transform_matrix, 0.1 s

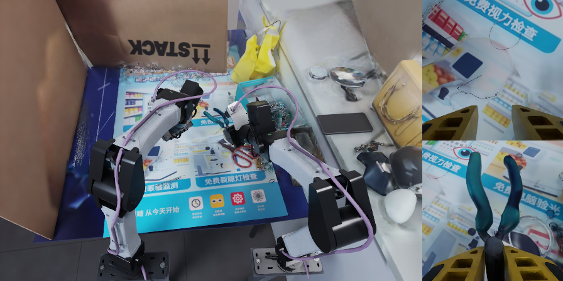R 389 -80 146, 63 44 -64, 57 -82 -1, 14. L 395 125 143, 36 31 -88, 62 -79 -3, 27. Camera -114 12 837, 56 -3 -83, -4 -100 1
right matrix: 0.530 0.566 0.632 0.389 0.351 -0.825 0.443 -0.080 0.772 -0.013 -0.636 0.146; gripper: 0.014
left matrix: 0.701 0.618 0.355 0.395 0.533 -0.785 0.315 0.125 0.474 -0.032 -0.880 0.143; gripper: 0.027

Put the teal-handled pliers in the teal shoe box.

right matrix: 0.561 0.514 0.649 0.415 0.330 -0.857 0.395 -0.111 0.759 -0.008 -0.651 0.159; gripper: 0.000
left matrix: 0.688 0.493 0.532 0.405 0.376 -0.870 0.320 0.139 0.620 -0.020 -0.784 0.156; gripper: 0.028
